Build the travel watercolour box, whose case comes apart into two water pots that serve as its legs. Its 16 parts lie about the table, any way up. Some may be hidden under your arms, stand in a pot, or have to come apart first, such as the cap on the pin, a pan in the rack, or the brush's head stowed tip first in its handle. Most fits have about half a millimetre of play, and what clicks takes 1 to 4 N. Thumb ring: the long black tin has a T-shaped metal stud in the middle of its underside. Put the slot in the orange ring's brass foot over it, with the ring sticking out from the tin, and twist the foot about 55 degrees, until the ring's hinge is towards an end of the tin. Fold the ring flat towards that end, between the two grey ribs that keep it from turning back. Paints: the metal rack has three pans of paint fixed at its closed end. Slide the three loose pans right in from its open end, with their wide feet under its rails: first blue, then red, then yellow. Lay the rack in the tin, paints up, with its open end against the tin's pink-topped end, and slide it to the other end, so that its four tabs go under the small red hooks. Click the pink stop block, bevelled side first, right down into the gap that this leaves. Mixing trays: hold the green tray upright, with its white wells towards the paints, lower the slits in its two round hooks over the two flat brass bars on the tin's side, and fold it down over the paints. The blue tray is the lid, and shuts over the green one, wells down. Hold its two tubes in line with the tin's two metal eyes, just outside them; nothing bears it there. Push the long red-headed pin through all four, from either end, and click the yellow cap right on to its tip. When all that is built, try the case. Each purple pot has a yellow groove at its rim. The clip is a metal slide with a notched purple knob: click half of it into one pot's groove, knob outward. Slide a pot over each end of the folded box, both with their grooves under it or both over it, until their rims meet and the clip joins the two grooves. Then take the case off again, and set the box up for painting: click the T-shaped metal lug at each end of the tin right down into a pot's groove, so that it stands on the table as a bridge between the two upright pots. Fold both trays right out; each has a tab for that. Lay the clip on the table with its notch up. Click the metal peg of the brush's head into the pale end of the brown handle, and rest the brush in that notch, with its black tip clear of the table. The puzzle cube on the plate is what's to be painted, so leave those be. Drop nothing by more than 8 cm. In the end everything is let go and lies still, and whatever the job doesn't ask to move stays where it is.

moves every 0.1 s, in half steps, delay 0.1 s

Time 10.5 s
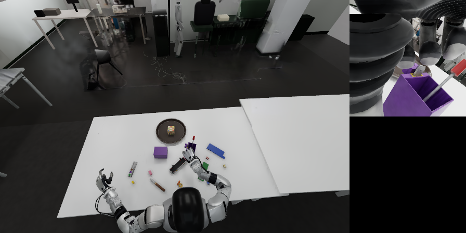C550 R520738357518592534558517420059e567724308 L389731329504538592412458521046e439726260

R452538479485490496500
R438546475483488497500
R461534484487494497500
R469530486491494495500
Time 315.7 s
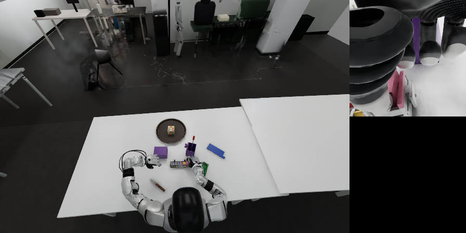C550 R520759353455589504497503400028e563735298 L465737339501600499595499531031e438705298

R502512495
R502512495
R504512494
R504512494
R503512492
R503512492
R504512494
R504512494
R504512494
R503506492
R503500492
R503500492495500498514
R502502495496498497514
R500502496497498499511
hold
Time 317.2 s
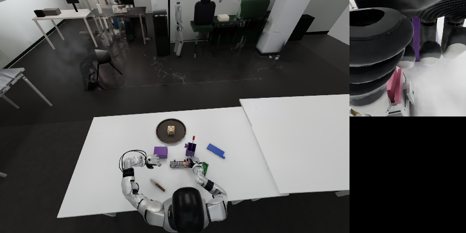C550 R520759353456590502496500400033e563735298 L465737339501600499595499531031e438705298

hold
hold
hold
R497488499
R497478499
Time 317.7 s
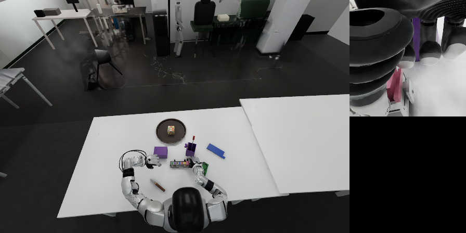C550 R520759353456590501496500400034e563735298 L465737339501600499595499531031e438705298

R492472502
R488466508
R488468512509500500463
R492476511509500500463
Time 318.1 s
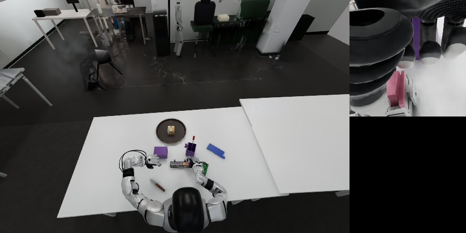C550 R520757352456590497496495400028e563734300 L465737339501600499595499531031e438705298

R495482509509500500482
R494484510510498502500
R495482512510498502500
R495482512510498502500
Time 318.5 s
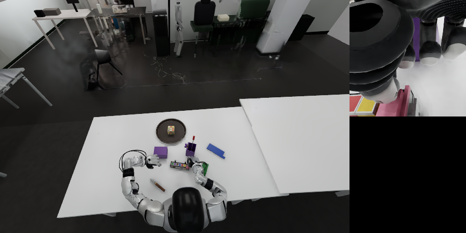C550 R519757351457590498496495400000e563733301 L465737339501600499595499531031e438705298

R497488508507500501500
R499496507507500501500
R498504505
R499510503
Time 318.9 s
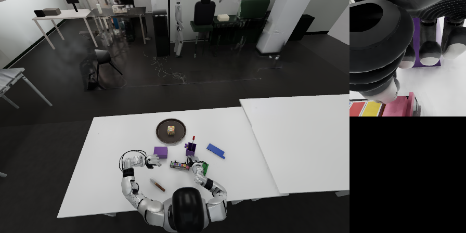C550 R519755353456590501497499400000e563733300 L465737339501600499595499531031e438705298

R501514502
R500514500
R500514500
R500516500
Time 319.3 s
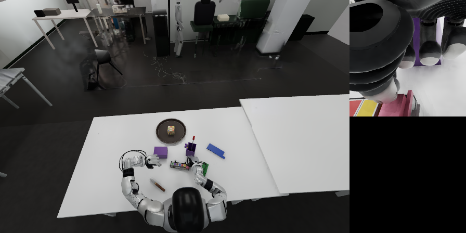C550 R519757353457590502497501400000e562734299 L465737339501600499595499531031e438705298

R499512498
R499508498
R499504498
R499506498
